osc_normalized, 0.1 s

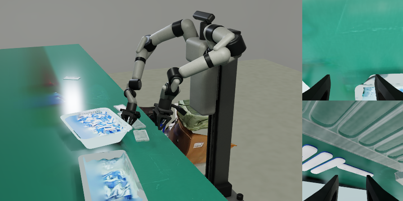R 420 -48 19, 38 40 -83, -73 69 -1, 29. L 357 294 160, 26 -1 -97, 7 100 1, 47. Camera 885 1717 839, -31 -89 -34, -95 33 0

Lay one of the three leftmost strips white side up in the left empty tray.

[0.001, 0.000, -0.003, 0.000, 0.000, 0.000, 0.33, 0.000, 0.000, 0.000, 0.000, 0.000, 0.000, -0.06]
